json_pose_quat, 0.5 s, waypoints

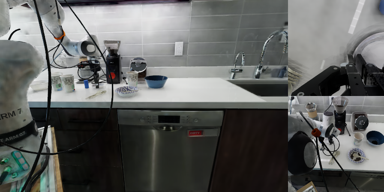R 468 -405 19, 0 0 -100, 94 -34 0, 11. Camera -554 -136 301, 78 -52 -34, -56 -83 -2
{"arm": {"position": [0.468, -0.405, 0.019], "rotation": [0.001, 0.818, 0.576, 0.002], "gripper": 0.011}}

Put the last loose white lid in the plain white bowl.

{"arm": {"position": [0.471, -0.396, 0.114], "rotation": [-0.001, 0.817, 0.576, 0.001], "gripper": 0.000}}
